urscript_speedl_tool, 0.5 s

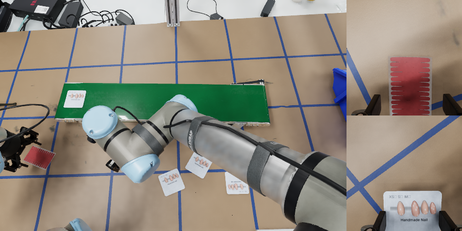R -189 761 186, 0 100 0, 57 0 82, 72. L -551 768 199, 0 100 0, 34 0 94, 79. Camera 811, -5 91 40, 100 5 0

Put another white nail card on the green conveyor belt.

speedl(in_tool([0.204, 0.055, -0.123, 0.00, 0.00, 1.03]), a=5) # right
rq_move(75) # right
speedl(in_tool([0.000, 0.000, 0.000, 0.00, 0.00, 0.00]), a=5) # left
rq_move(25) # left
